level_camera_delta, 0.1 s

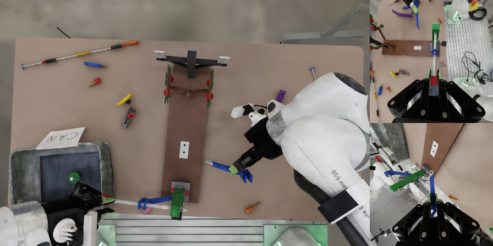R 125 686 -108, -48 68 -55, 66 70 28, 14. L -201 603 -187, 50 86 -6, -10 -1 -100, 21. Camera 852, -2 100 2, 100 2 0

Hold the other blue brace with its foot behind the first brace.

R489494474490506496486 L500500500500500500501
